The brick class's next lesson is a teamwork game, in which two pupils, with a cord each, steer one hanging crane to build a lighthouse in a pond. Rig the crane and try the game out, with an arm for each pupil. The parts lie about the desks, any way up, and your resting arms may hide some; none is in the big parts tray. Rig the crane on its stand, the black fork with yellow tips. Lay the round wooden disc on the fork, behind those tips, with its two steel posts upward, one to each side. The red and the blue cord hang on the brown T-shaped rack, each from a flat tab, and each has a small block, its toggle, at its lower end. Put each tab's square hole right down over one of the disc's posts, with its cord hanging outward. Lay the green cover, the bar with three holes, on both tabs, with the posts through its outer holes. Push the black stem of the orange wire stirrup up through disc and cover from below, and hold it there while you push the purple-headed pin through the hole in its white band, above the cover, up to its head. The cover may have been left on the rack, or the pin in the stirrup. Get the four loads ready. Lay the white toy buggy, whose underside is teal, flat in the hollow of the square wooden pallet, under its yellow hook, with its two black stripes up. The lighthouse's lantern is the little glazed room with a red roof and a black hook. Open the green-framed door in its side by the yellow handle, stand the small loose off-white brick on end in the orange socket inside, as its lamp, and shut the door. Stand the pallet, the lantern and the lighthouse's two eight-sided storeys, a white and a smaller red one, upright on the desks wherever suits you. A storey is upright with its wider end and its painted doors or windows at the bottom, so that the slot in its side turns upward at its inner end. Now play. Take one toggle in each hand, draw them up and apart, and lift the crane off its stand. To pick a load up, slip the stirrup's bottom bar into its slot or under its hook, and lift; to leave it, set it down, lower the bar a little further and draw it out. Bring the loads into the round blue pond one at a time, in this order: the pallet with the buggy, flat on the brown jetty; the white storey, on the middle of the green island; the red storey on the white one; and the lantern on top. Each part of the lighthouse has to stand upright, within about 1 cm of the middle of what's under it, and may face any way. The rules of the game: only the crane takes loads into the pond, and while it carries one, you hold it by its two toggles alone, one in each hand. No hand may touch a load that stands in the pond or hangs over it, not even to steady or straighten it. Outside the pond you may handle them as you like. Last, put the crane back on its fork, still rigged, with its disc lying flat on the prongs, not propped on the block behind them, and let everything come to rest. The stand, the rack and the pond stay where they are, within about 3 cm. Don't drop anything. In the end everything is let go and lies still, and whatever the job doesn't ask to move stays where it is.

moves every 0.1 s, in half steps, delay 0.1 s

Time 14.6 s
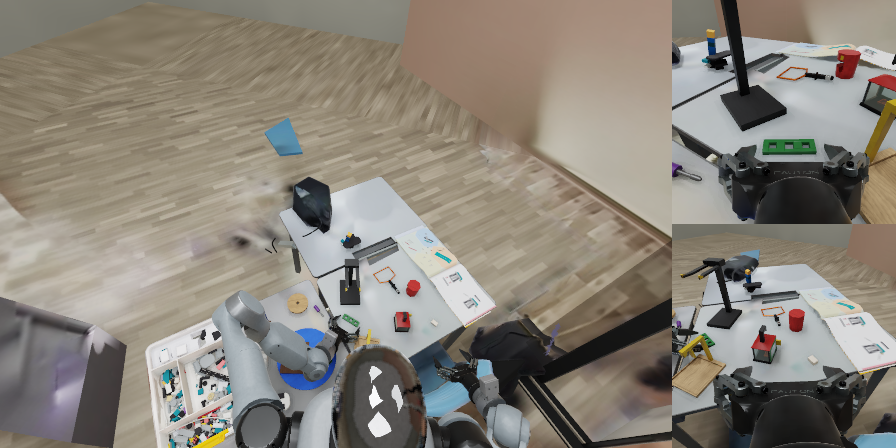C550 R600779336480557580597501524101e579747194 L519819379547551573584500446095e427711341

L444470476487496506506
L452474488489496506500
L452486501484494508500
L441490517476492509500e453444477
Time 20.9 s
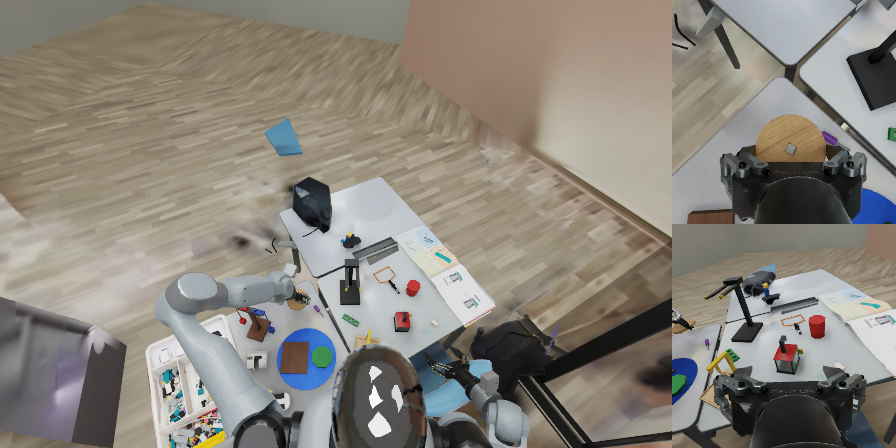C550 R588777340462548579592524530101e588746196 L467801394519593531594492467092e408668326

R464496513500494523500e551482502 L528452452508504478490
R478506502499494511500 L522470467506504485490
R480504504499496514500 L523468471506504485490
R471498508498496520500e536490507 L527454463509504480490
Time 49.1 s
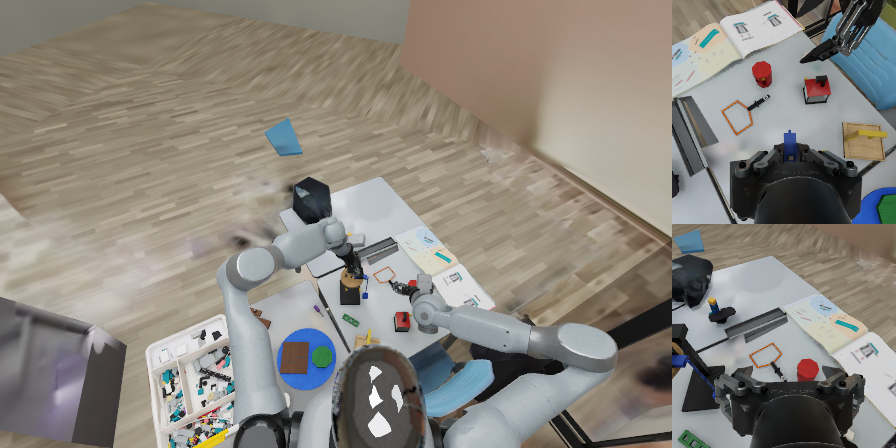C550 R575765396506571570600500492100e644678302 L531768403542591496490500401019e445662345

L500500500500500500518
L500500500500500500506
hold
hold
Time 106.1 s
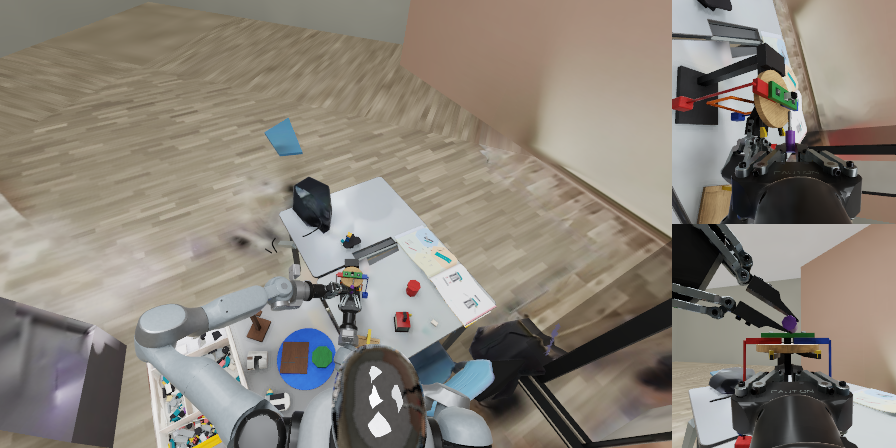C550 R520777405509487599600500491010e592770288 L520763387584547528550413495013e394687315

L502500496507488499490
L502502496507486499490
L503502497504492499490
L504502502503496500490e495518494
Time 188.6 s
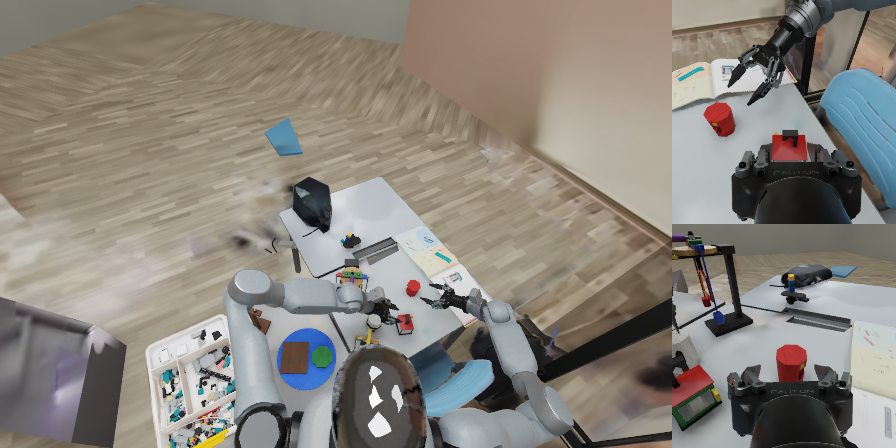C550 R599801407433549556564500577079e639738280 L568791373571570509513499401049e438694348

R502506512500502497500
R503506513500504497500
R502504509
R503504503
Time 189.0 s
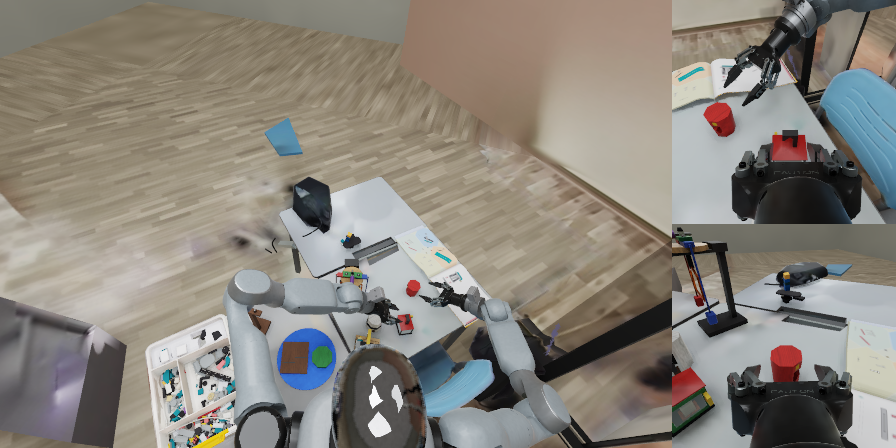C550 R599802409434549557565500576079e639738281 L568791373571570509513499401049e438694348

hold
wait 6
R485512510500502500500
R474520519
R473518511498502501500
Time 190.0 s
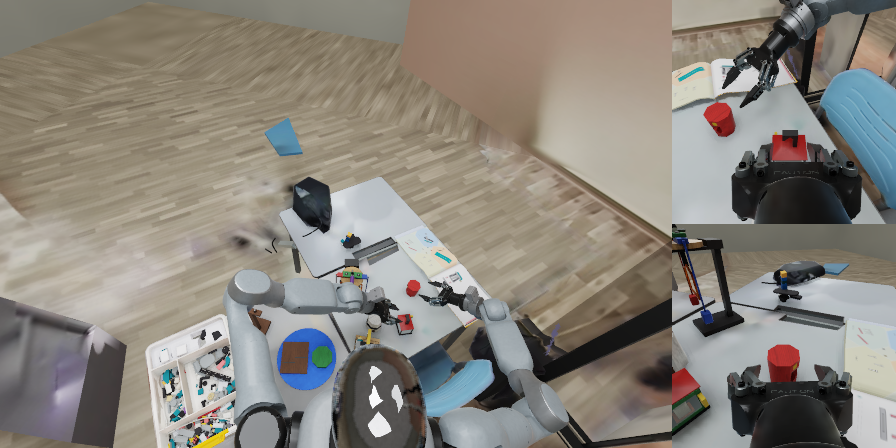C550 R596805411435550558566499575079e637740283 L568791373571570509513499401049e438694348

R484512513
R486512514
R483512514
R488510510
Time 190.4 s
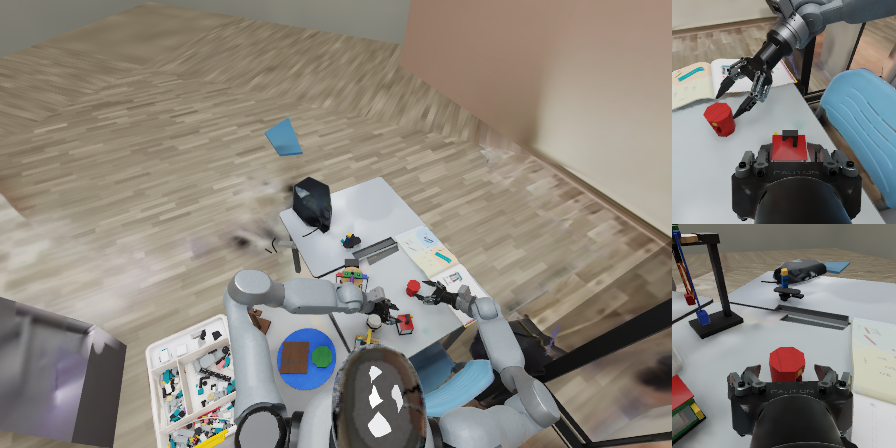C550 R593807414435550558567500575079e635742285 L568791373571570509513499401049e438694348

R492508509
R494506505
R497504505
R495506507
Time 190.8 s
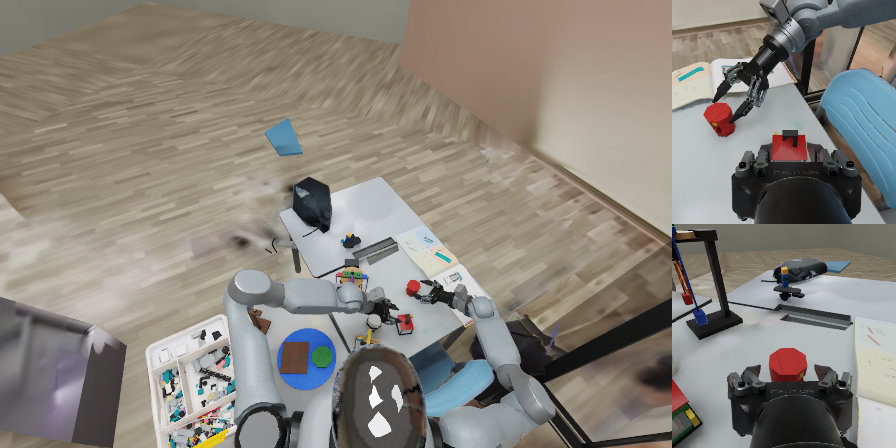C550 R592809415436550558567500574079e634743287 L568791373571570509513499401049e438694348

R491506508
R492506506
R497502505
R500500503500502500460
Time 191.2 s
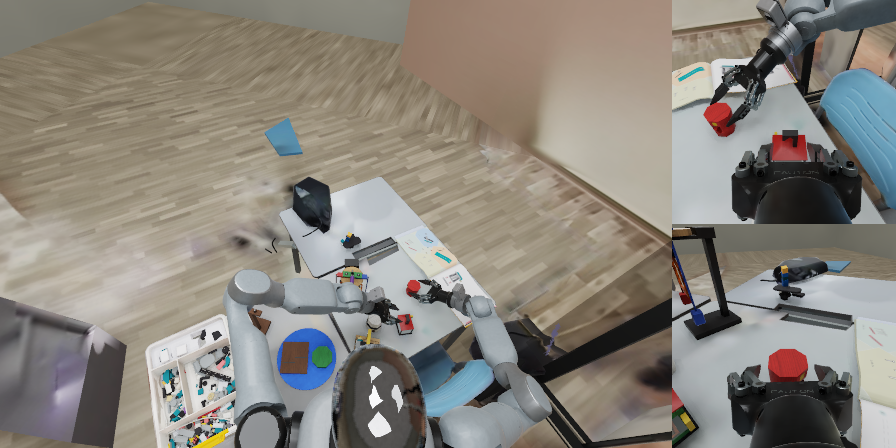C550 R590810417436550558567500574074e633743288 L568791373571570509513499401049e438694348

R500500500500502500460
R497500497500500500460
R500502497500500500460
R502502496500500500460
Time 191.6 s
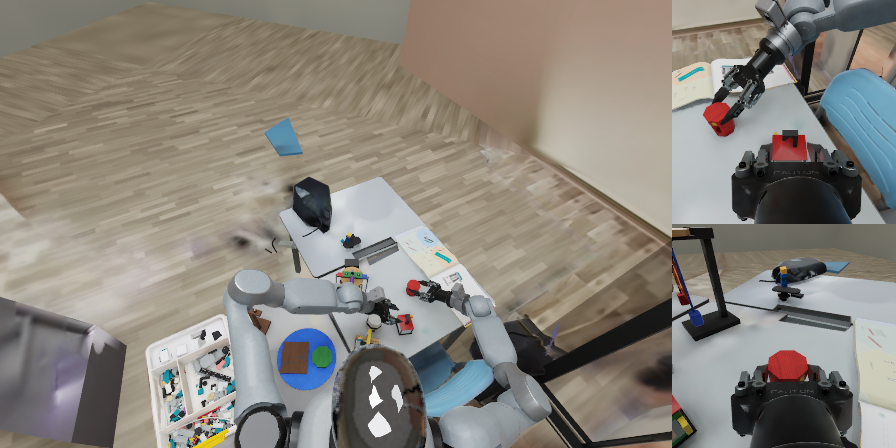C550 R590809417436550559567499574055e632743288 L568791373571570509513499401049e438694348

R502502496498500501460
R502504496
R502502499
R502502499
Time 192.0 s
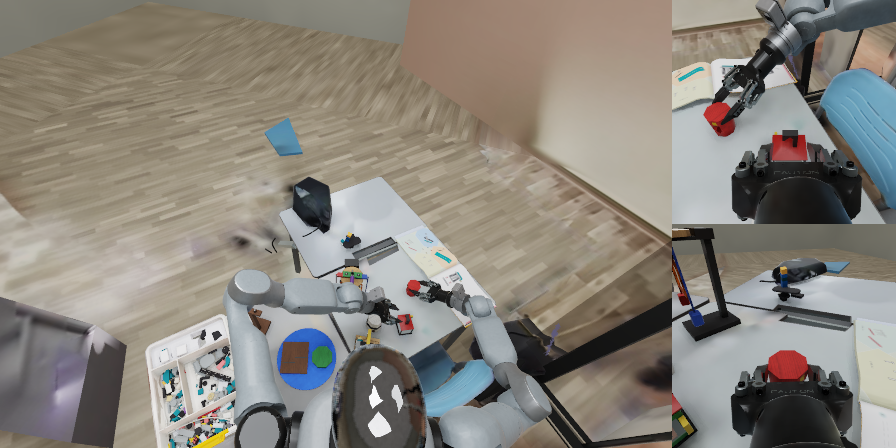C550 R590809417436550558567500574055e633743288 L568791373571570509513499401049e438694348

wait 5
R502478499
R502454499
R485434494496502501490
R466430489491504505490
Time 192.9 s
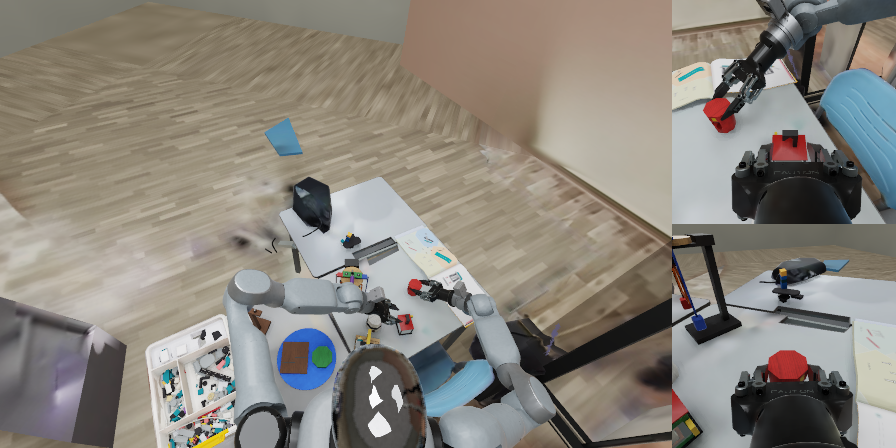C550 R590801416437552558569504572055e635741285 L568791373571570509513499401049e438694348

R457442486492502506490
R451456481486506509490
R445464473479508509490
R447468476485504510490
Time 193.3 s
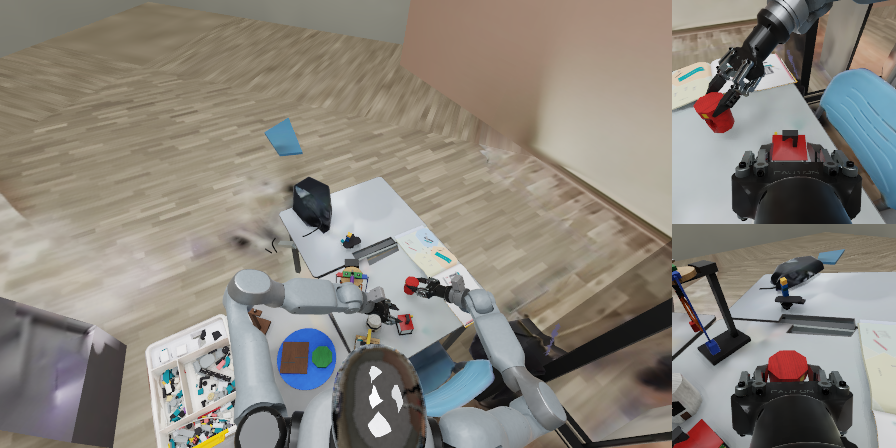C550 R582795412437555555572516567055e638739283 L568791373571570509513499401049e438694348

R450462476484504515490e499504493
R450458471478504520490
R465466482489500514490
R470466486490500516490 L490488498509500495525
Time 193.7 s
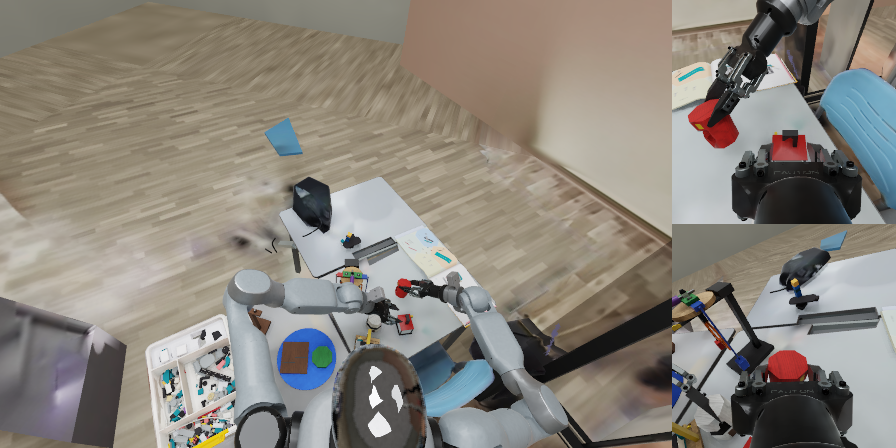C550 R573788407432555550571531563055e638739281 L568791373571570509513499401049e437694347

R465460476482502525490 L480476498518500493525
R461450475481500531490e514480501 L465466492524500491517
R464450475481500531490e518472503 L463454489530500486505
R474456477483498527490 L456454484533500486500
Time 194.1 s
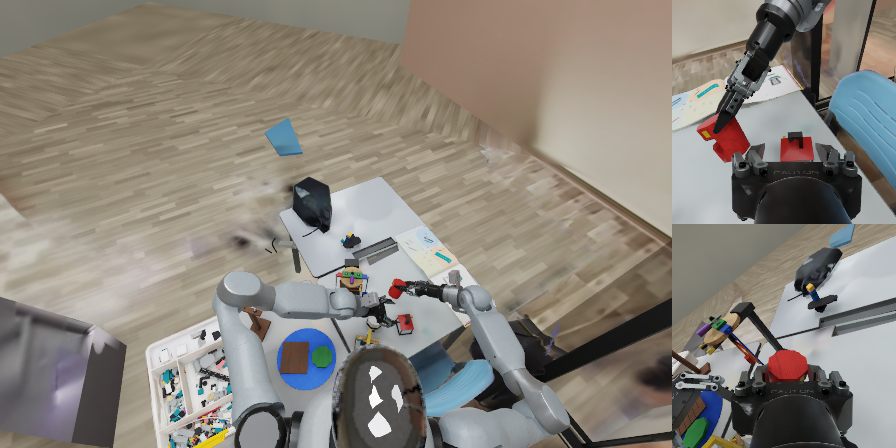C550 R566780402422546543563555555055e639738281 L562784374576561522514517403073e429692344

R471452477484498528490 L458454483531502488500
R472450479484500531490 L459452484531502488500
R475454476483498529490 L457454488533500486500
R473454476483498529490e522458508 L457454486531500485500
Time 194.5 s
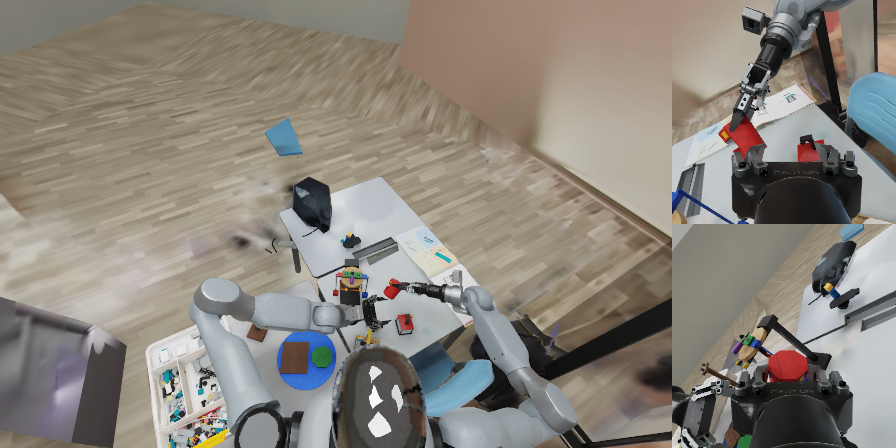C550 R560770397413532537547574547055e642733281 L554773373582546535516540410073e416691337

R474454477483498529490 L457454486530500486500
R475456476484498528490 L457456488531500488500
R471452474484498531490 L457458488531500488500
R471452474483498529490e512468506 L456458490530500486500
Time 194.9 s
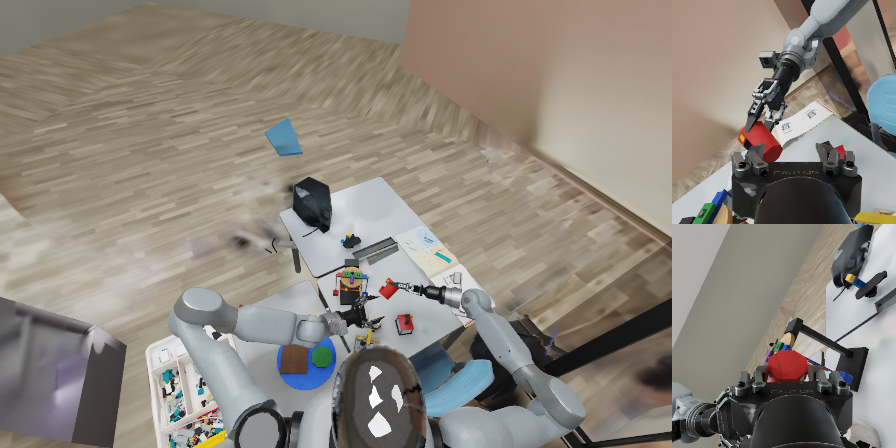C550 R554759391407514533525590535055e645727282 L544761371586524545522562425073e406692328

R471452474483496529490e511470507 L456458490531498485500
R471452474483496529490 L455458492533498486500
R471452474484498531490 L457458491531500488500
R470454473484498531490 L457456494531498488500
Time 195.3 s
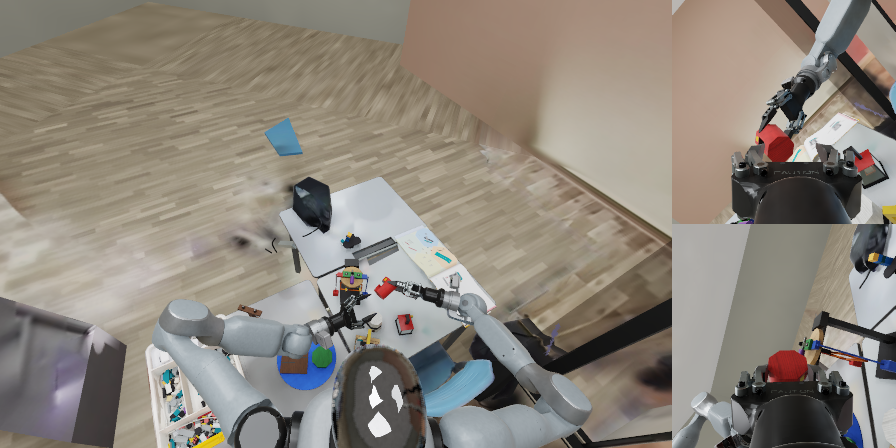C550 R549749387405496531503597523055e646723282 L535750369587503549530576442073e399694321

R470456470481498531490e506488498 L455460495531498488500
R474464475485498525490 L462468497525498490500
R479468481490498519490 L467478501519498492500
R490480490496498511490 L483490498510500497500
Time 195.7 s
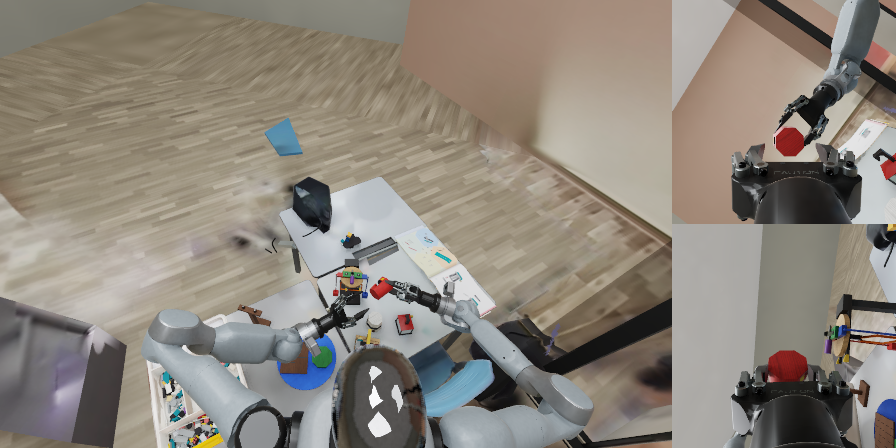C550 R545742383406484531487598513055e647722282 L529743368587488548536582456073e396695317

R495496494e502490506 L493504503e503496503
Re502488506 Le505496506
R500496500
R501492502
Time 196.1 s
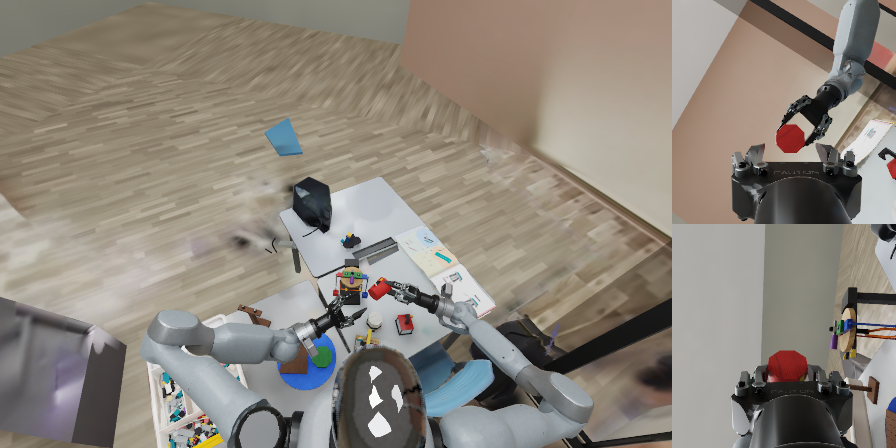C550 R544743382406483531487598512055e647722282 L528744368587488548536583456073e396695318

R501494502
R501494502
R500494500
R500494500
R500494500
R498494501
R498494501
R500496500
R500496500
R500496500 L519498510
R500496500 L534496519500498503500
R500496500 L527494514
L520496509
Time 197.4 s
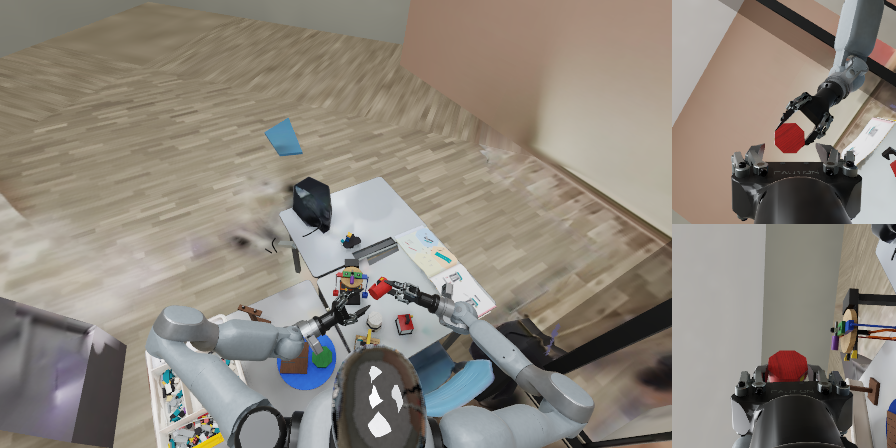C550 R544742382406483531486598513055e647722282 L532743371586489549535583457073e399695321

L523498512
L522498511498502501500
L518500509e515490519
L513498507e517490517
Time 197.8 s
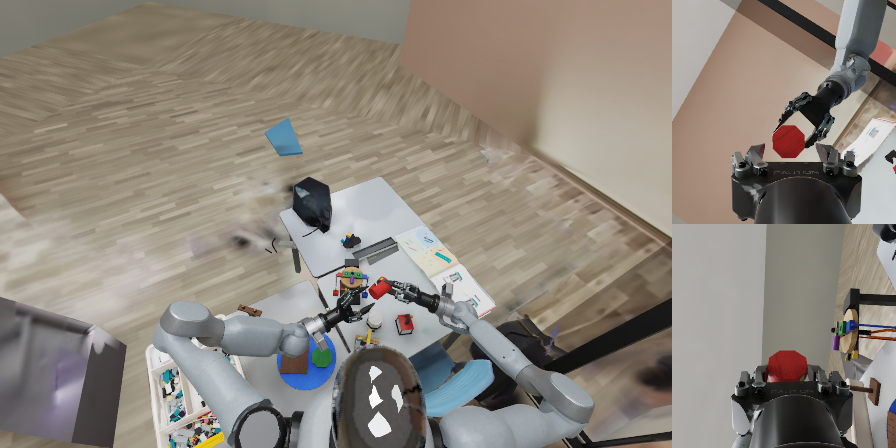C550 R544742382406483531486598513055e647721282 L537743374587490549535583456073e401695324

L508498504
L505502503
L509500505
L512498506
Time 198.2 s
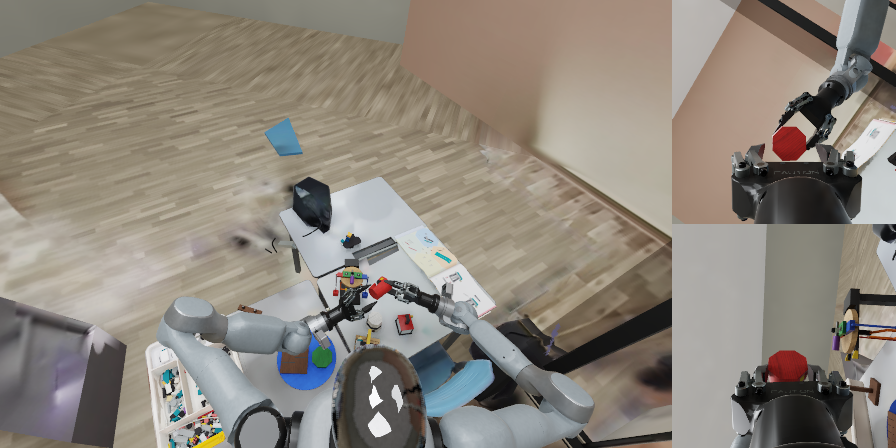C550 R544742382406483531486598513055e647721282 L538743374587490548534583455073e403694326

L511498507
L505500503501498502460
L503502500501498502460
L503500497500500500460
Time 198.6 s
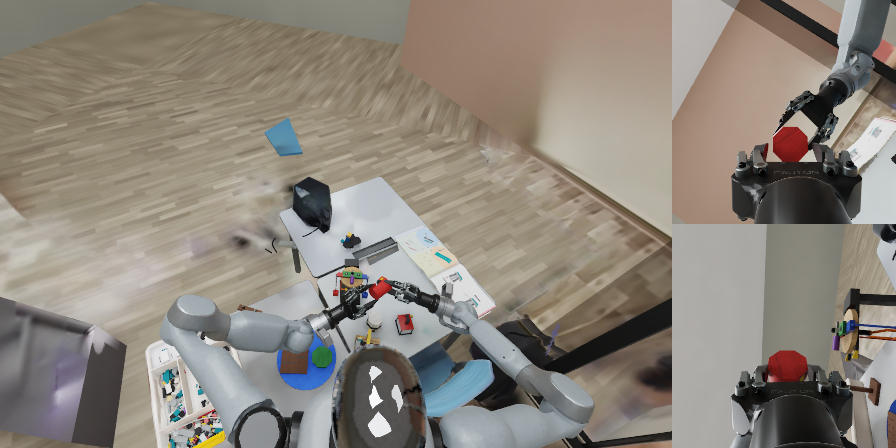C550 R544742382406483531486598513055e647721282 L539742376586490549534583457049e404694327

L503500497500502500460
L503500497500502500460
L503500497500500500460
hold
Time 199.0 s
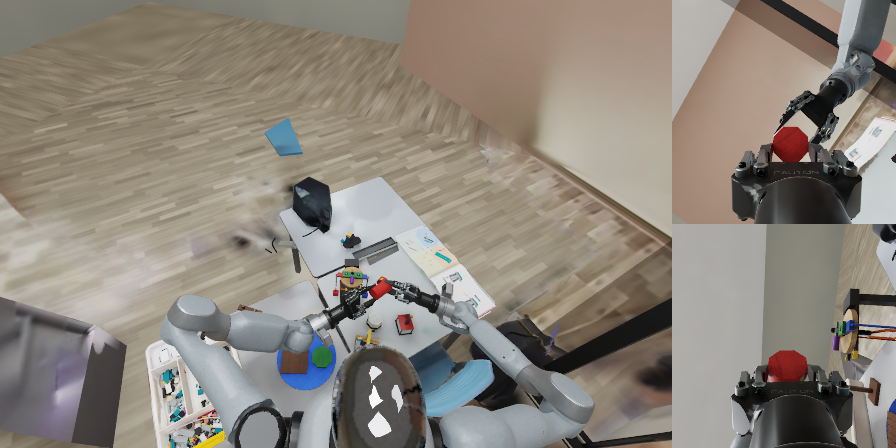C550 R544742382406483531486598513055e647721282 L539742376586490549534583457049e404694327

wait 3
R498500501500500500527
R498500501500500500527
R500500500500500500523
R500502500499500498508
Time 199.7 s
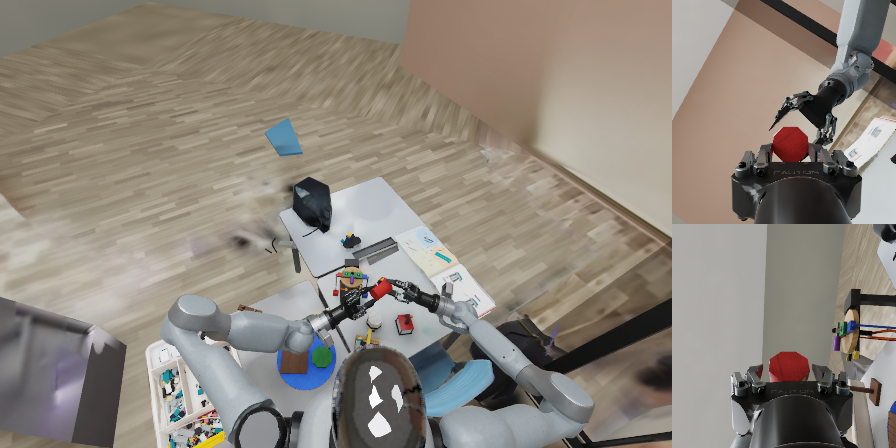C550 R544742382406483531486598513079e647721282 L540743375587490549534583456049e405694327

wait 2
R502504499
R502504499
R526508491
R553512483
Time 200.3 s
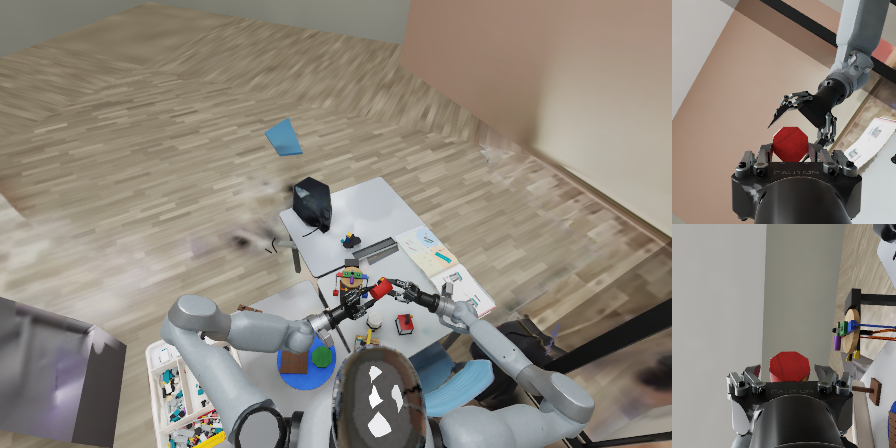C550 R545741381406482530485598513080e648720282 L540743375587490549534583456049e405694327

R567530484505500493469
R565538486510496490469
R543526496507498492478
R514532511514496486494 L487500503493496501490
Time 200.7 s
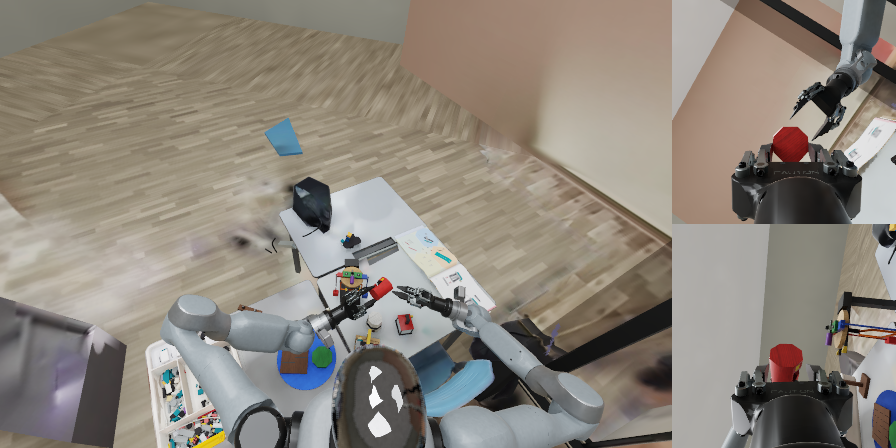C550 R557746379405485528490598517051e649717282 L540743375587490549534583456049e404694326

R494540515526490481500 L477500506483490501490
R490544523528488480500 L466498509476484502490
R495544525528490477500e480500555 L462498507471482503490
R496542527528490477500e482492554 L459498507471480503490
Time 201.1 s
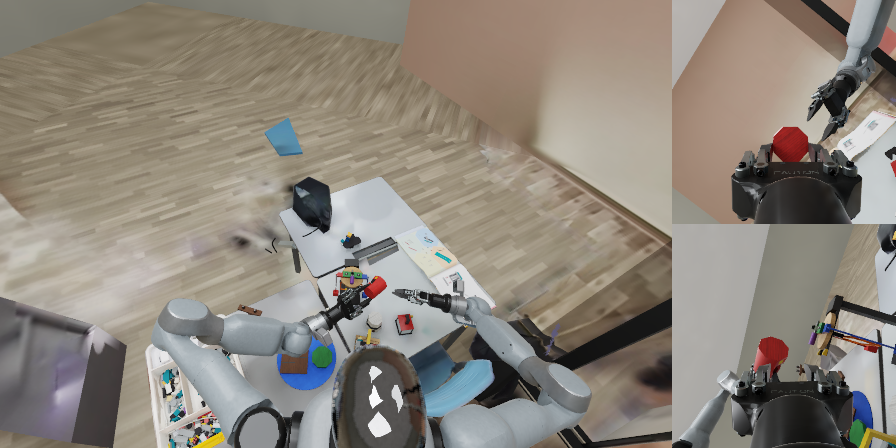C550 R555754381402494518501593536050e646719290 L533744378581501559538576447049e399691322

R495546522528488477500 L461496506471480503490
R492544525529490479500 L461494506471480503490
R492546522528490477500 L459492507471480503490
R492544522526488479500 L459496507470480501490
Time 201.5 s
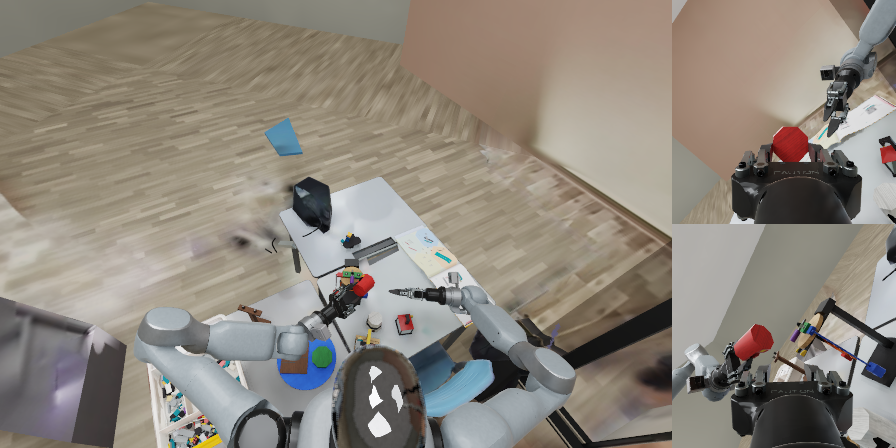C550 R553763385401508509512582556050e642719299 L523744380570518569546563438049e394687314

R492542522526488479500 L461496509471480503490
R492544522528490477500 L461500509471480503490
R492544522529488479500 L461500509471480503490
R492544522529488479500 L461510509471480503490
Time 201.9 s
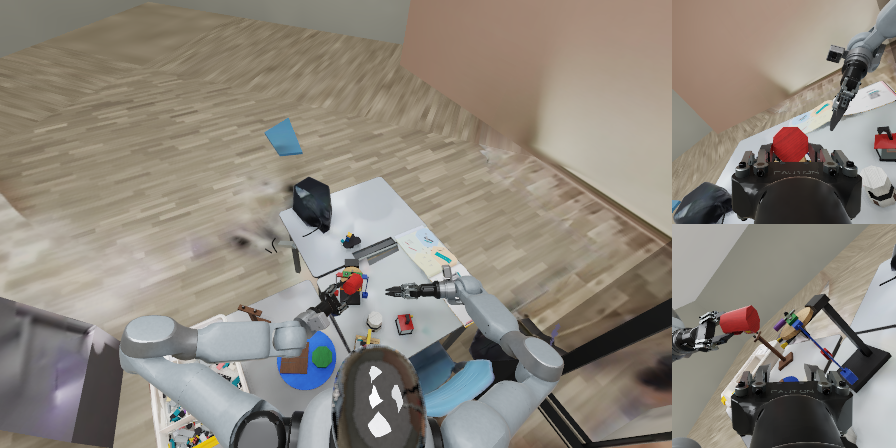C550 R551773390403524502518563575050e637719307 L513746382556538573556548432049e390683308

R492544522528488477500 L460512512471480503490
R495536519522492482500 L458522511471480503490
R494528515517494486500 L457524514473480504490
R499518506508496491500 L454540514471478506490
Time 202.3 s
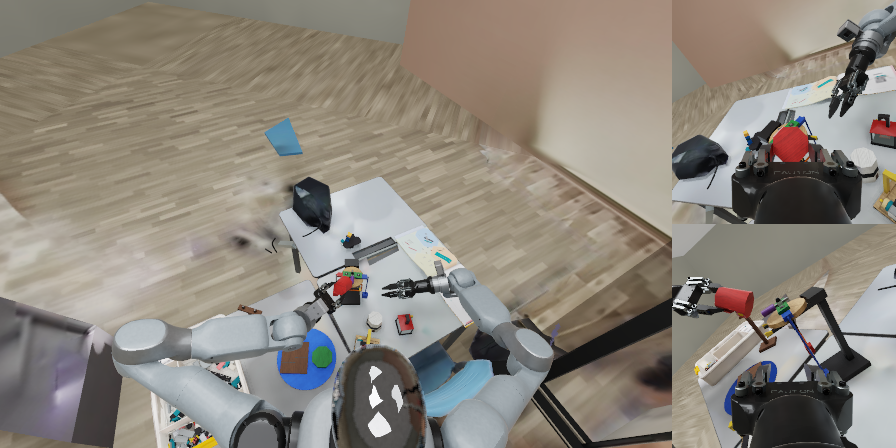C550 R549779393406535501519550585050e634719311 L505752383546555570564535431049e389682306

R500506503 L457544517473478504490
R501504502 L460554514474482503490
R502506499 L461558516477482503490
R502504499 L469552512480486504490e515488521
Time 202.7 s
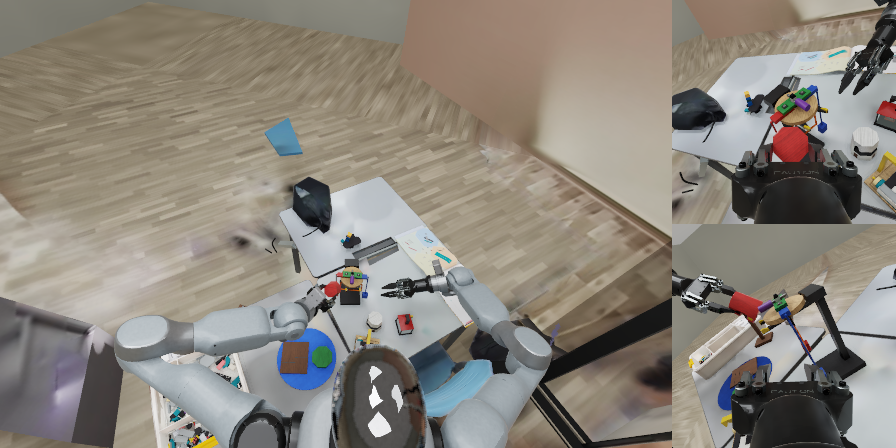C550 R549780393407536501519549585050e634718311 L497763385534569564573523435049e391680309

R502504499 L470550511481486502490e516484523
L466556512480484504490
L468552511481486505490
L468554511480486504490
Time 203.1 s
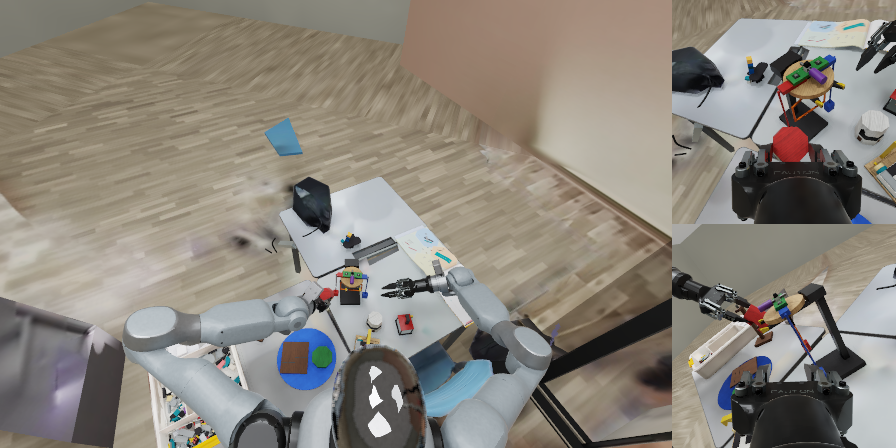C550 R549780393407536501520549585050e634718312 L491774386526579555579515441049e395679314

Re501488504 L463562512477484503490
Re501488504 L468554511480486504490e521484526
L468552511483486504490e527480530
L464556513480484504490
